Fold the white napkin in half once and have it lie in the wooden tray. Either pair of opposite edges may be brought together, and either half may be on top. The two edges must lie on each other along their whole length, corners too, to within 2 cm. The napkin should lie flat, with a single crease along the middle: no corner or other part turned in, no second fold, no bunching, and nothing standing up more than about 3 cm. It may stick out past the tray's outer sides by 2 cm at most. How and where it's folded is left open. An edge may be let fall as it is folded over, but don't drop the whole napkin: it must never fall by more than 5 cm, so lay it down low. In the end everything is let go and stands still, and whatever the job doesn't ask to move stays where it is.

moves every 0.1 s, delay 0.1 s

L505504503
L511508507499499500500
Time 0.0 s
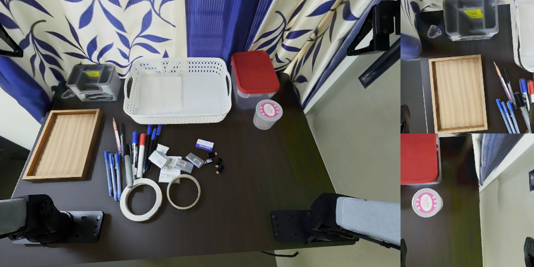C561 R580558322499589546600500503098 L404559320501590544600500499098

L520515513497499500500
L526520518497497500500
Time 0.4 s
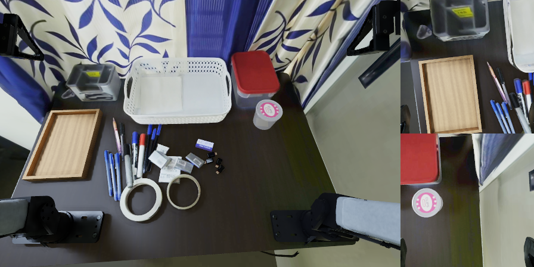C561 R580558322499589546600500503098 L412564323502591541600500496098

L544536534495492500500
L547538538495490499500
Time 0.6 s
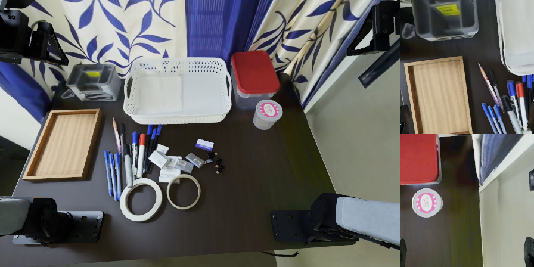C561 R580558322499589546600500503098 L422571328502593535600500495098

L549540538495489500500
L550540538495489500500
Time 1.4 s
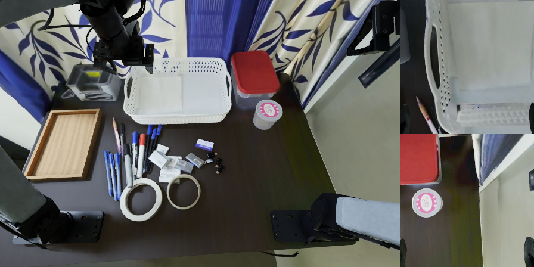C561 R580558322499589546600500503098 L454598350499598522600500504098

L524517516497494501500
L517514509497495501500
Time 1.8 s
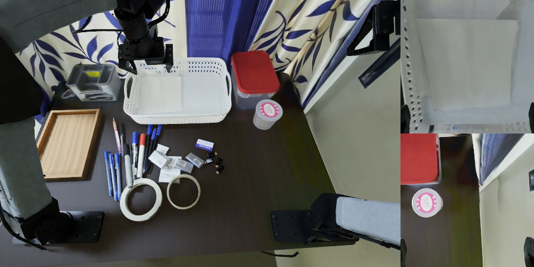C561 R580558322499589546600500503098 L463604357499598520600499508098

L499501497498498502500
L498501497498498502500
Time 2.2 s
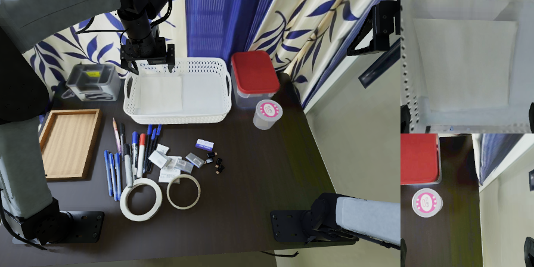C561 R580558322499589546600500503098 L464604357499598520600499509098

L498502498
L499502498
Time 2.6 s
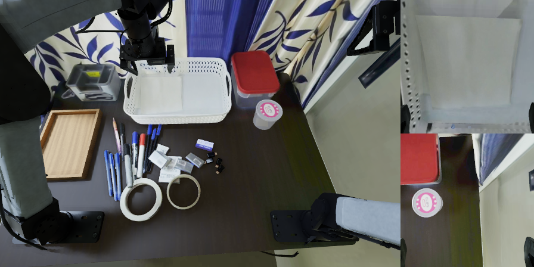C561 R580558322499589546600500503098 L464604356498598518599500510098

hold
hold
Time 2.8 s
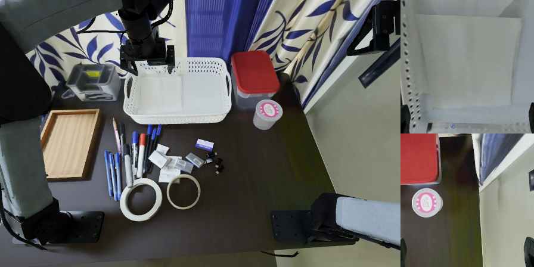C561 R580558322499589546600500503098 L464604356497598518599501510098

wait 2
L500509502500499501500
L499518504
L498537507500499503500
L497552510499498504500
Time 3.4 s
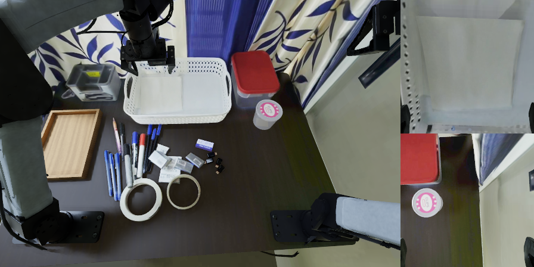C561 R580558322499589546600500503098 L463607357496598519599502511098

L496557510499498504500
L497552511500498503500
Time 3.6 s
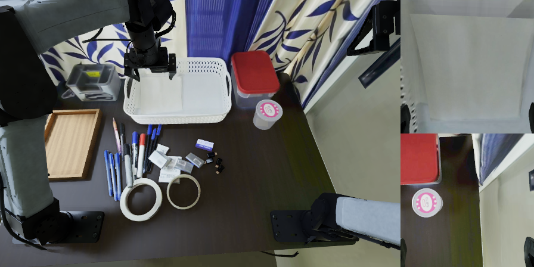C561 R580558322499589546600500503098 L463614357494598517599504511098

L498541508
L499533508503499500500
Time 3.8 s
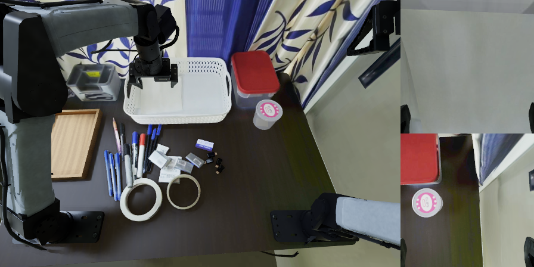C561 R580558322499589546600500503098 L463622358492599515599507511098

L499527506503499499500
L499524504
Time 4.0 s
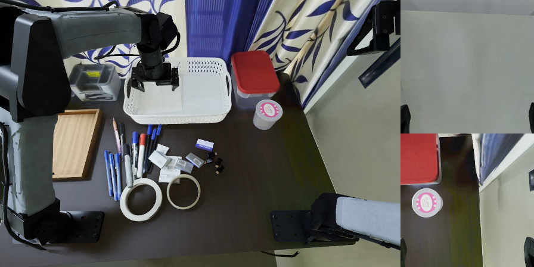C561 R580558322499589546600500503098 L463627359492598516599507511098

L498522503
L498521502
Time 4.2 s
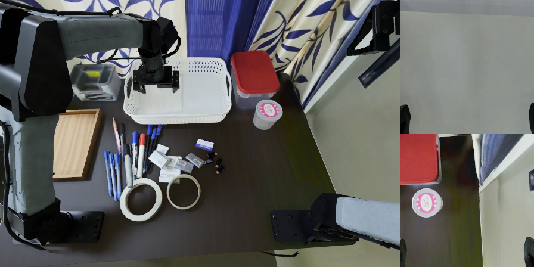C561 R580558322499589546600500503098 L463630359492598517599506511098

L497519501
L497517499
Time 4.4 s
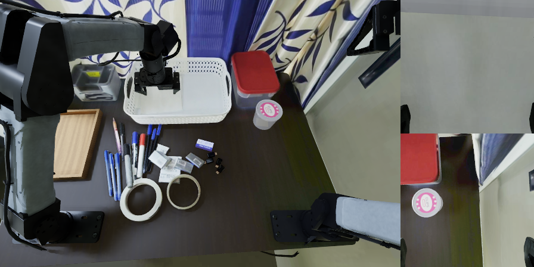C561 R580558322499589546600500503098 L463631360493598518599505511098

L497516498
L496516496499499499500
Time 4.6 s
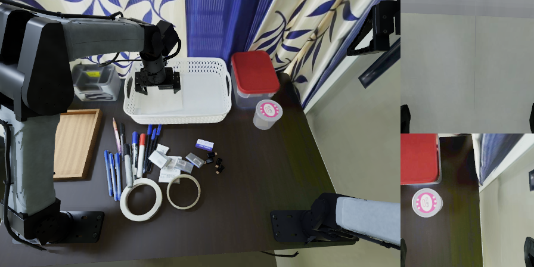C561 R580558322499589546600500503098 L464632361493598519599504512098

L495516495498499499493
L495516494498499498493
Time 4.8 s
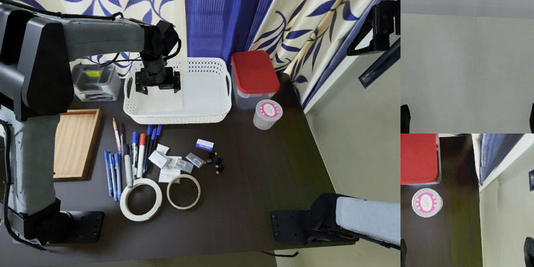C561 R580558322499589546600500503098 L464632361494598520599504511097

L494515494497499499492
L492515493497499499500
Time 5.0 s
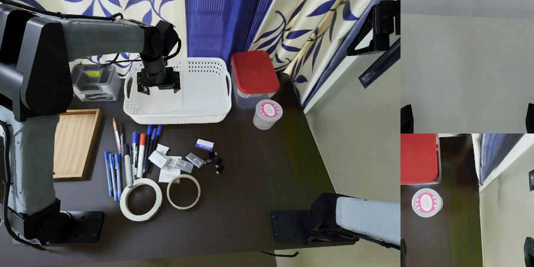C561 R580558322499589546600500503098 L465632361496598521599502511090

L492515493497499500494
L491514493497499500500
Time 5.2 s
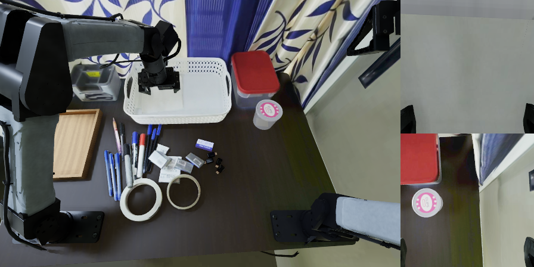C561 R580558322499589546600500503098 L465632361497598521599501511087

L491514493496499500491
L491514492496499500493
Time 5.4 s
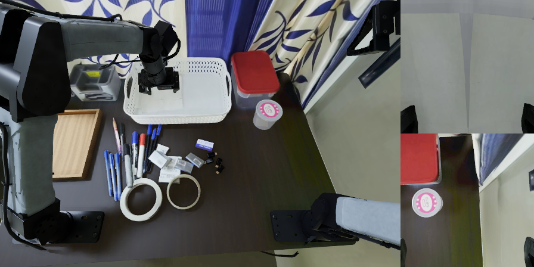C561 R580558322499589546600500503098 L465632362497597522599500511082

L491513492495499501486
L492512491495500501489
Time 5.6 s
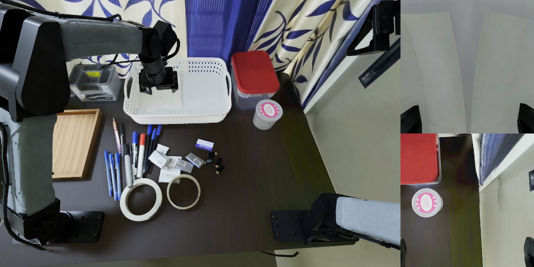C561 R580558322499589546600500503098 L465632362497597523599500512074

L493511491495500502476
L494509490495500502481
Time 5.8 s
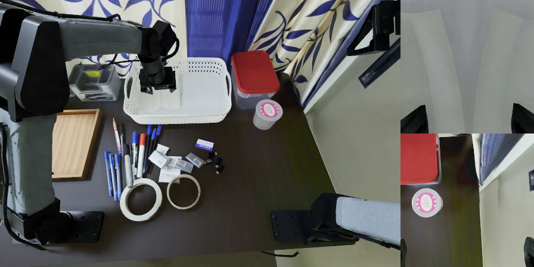C561 R580558322499589546600500503098 L464632362497597523599500512064

L494509490495500502460
L495509491495500501460
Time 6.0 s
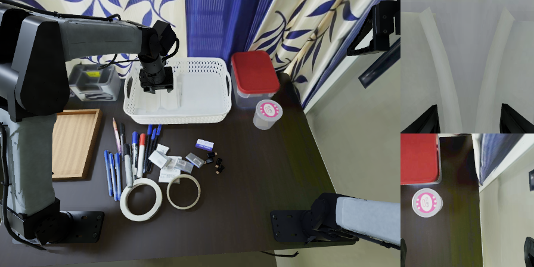C561 R580558322499589546600500503098 L464632362497597523599500512043

L495509491495500501464
L495509491495500501484
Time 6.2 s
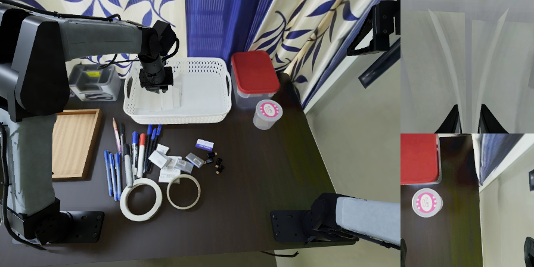C561 R580558322499589546600500503098 L464632362497597523599500512009

L496509491495500501500
L496509491495500501500
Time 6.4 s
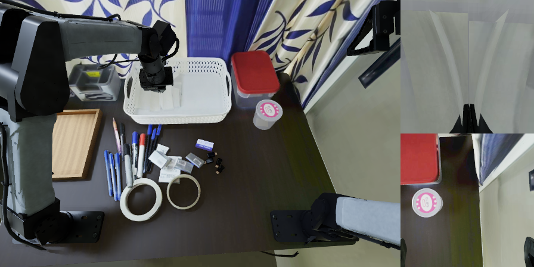C561 R580558322499589546600500503098 L464632362497597523599501512001

L496509491495500501500
L496509491495500501499
L496500491495500501499
L495492491496500501499
L495476490496500501499
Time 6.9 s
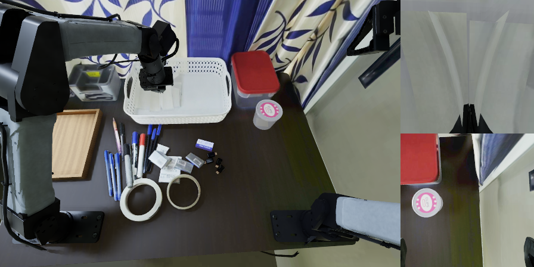C561 R580558322499589546600500503098 L464632362497597522599501512001

L497459490497500501499
L497439490
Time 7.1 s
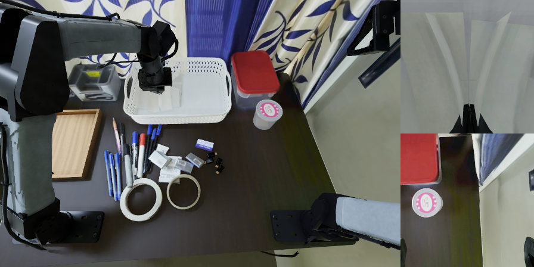C561 R580558322499589546600500503098 L463632359495598518599503512001

L501419495504500497499
L501411496508500495499
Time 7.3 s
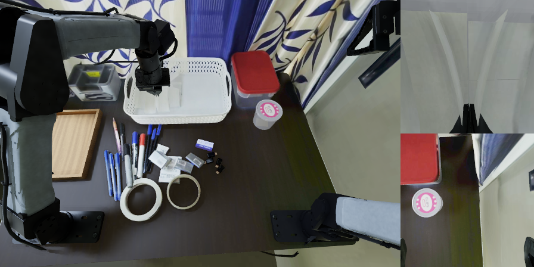C561 R580558322499589546600500503098 L461628356493599511599506512001

L500408494510500494499
L499420493510500495499
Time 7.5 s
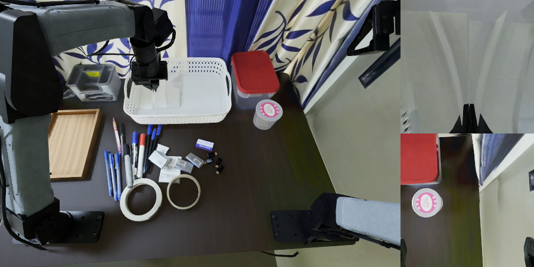C561 R580558322499589546600500503098 L461619354493599511599506512001

L499434494509500496499
L502452499508500496499
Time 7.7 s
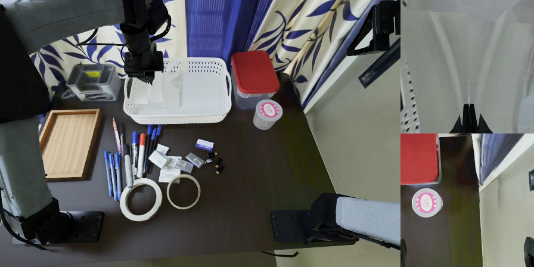C561 R580558322499589546600500503098 L460611352494599511599505512001

L504462504509500496499
L506466508510500495499
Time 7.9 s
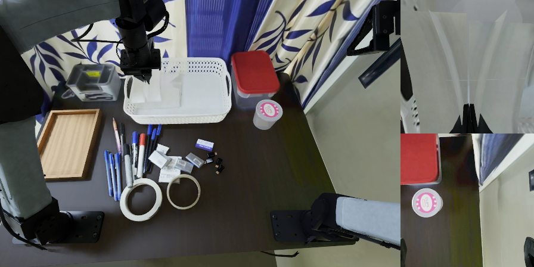C561 R580558322499589546600500503098 L459609350493599509599506512001

L507466510511500495499
L508466511512500494499
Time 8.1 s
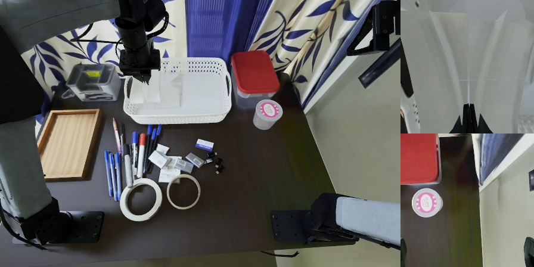C561 R580558322499589546600500503098 L458609349492599508599507512001

L508466512512500494499
L508468512512500494499
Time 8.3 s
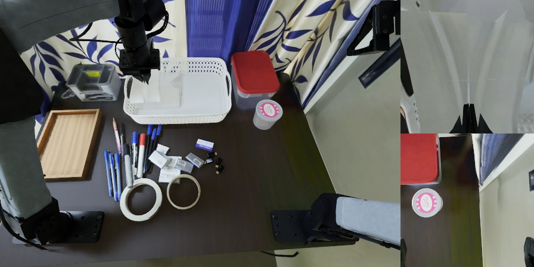C561 R580558322499589546600500503098 L458607349493599509599506512001

L506476510509500496499
L504489506505500498499
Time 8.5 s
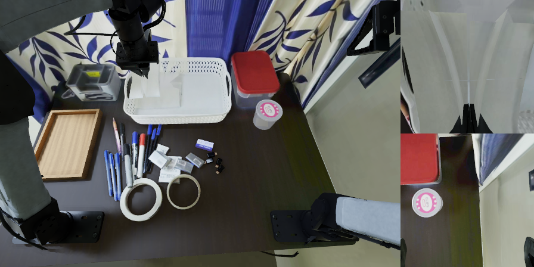C561 R580558322499589546600500503098 L459602351496599515599502512001

L502500503
L500505501
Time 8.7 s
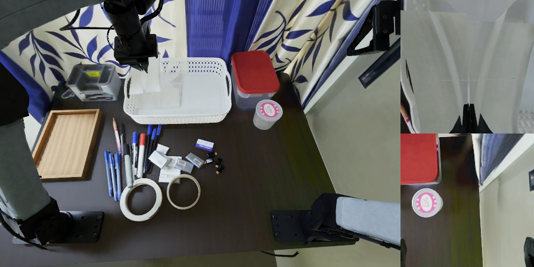C561 R580558322499589546600500503098 L460599352497598519599500513001

L500505501
L500505500
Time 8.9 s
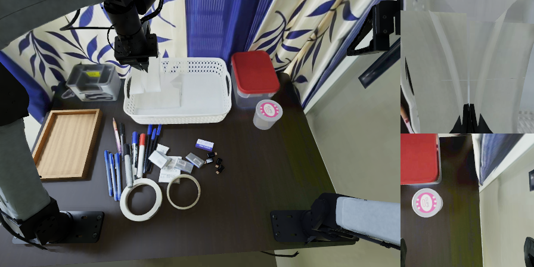C561 R580558322499589546600500503098 L460599352498598519599500513001

L500505500
L499505500
L499505500
L500505499
L500505499
L500505500
L495506493500500498508
L491505487501501494500
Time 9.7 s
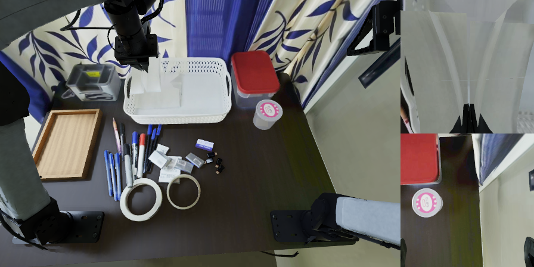C561 R580558322499589546600500503098 L460600352497598519599500513001

L482503474502501488500
L479489470507501480500
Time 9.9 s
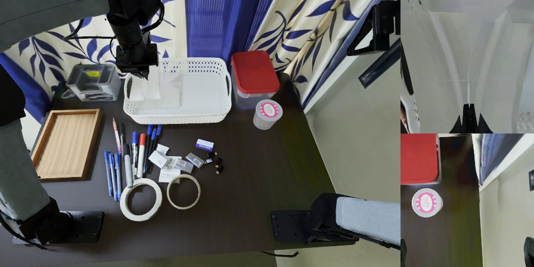C561 R580558322499589546600500503098 L458605348497599515599501513002

L474481465511501473500
L474482461513502468500
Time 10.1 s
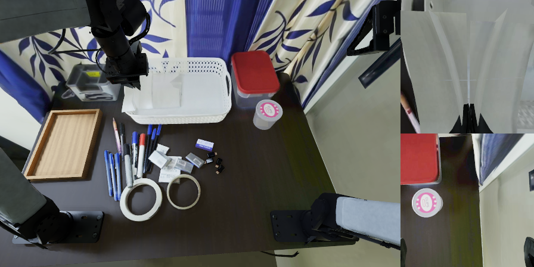C561 R580558322499589546600500503098 L452606341504599514599494515002

L475487457513504465500
L477491456514506464500
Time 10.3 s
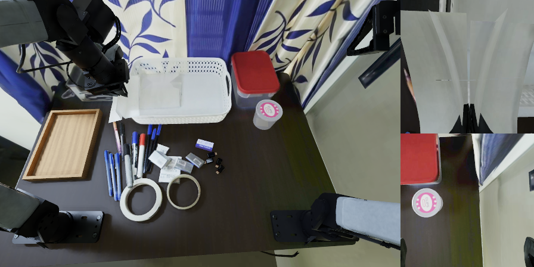C561 R580558322499589546600500503098 L445605332516597519596480517002

L482497461514507463500
L486502466515508463500
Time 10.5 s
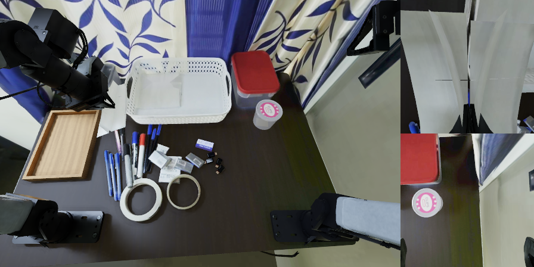C561 R580558322499589546600500503098 L436607321534591524590461519002

L493512477514509463500
L499519485514509463500
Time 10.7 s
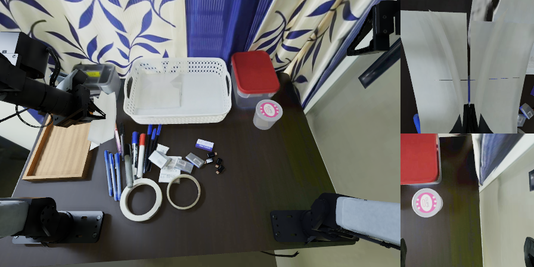C561 R580558322499589546600500503098 L433610317545585526584450520002

L500520493514509463500
L498520498515508464500
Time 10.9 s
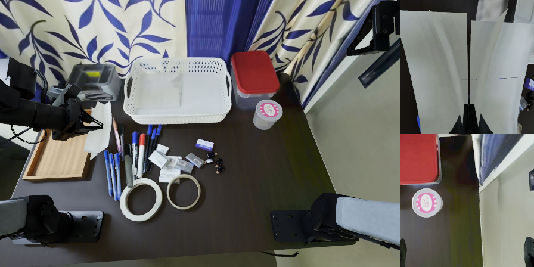C561 R580558322499589546600500503098 L430616313558576527574436520002

L485512502516507474500
L474505502517507483500
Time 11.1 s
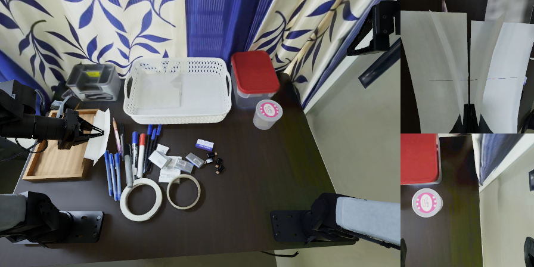C561 R580558322499589546600500503098 L428623312570566527563425520002

L462495502516506492500
L455490502514506497500
